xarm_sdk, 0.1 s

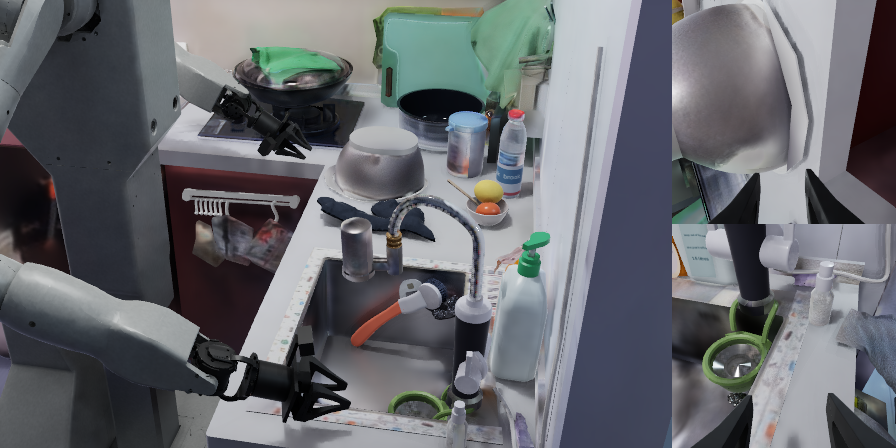R 567 -437 280, 91 26 -32, 27 -96 -1, 44. L 312 456 269, 83 -1 -55, -55 1 -84, 27. Base. Camera 744 -1432 1187, -16 85 -51, 98 18 0
right.set_servo_cartesian([567.4, -436.6, 280.4, -178.4, -71.5, 14.2])
right.set_gripper_position(418)
left.set_servo_cartesian([311.9, 455.7, 268.5, -123.4, -0.2, -90.9])
left.set_gripper_position(255)
base.move(0.0, 0.0, 0.0)

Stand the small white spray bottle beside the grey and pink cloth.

right.set_servo_cartesian([592.6, -441.4, 282.5, -178.9, -70.7, 13.2])
right.set_gripper_position(428)
left.set_servo_cartesian([304.8, 456.9, 267.7, -123.7, -0.2, -90.1])
left.set_gripper_position(271)
base.move(0.0, 0.0, 0.1)
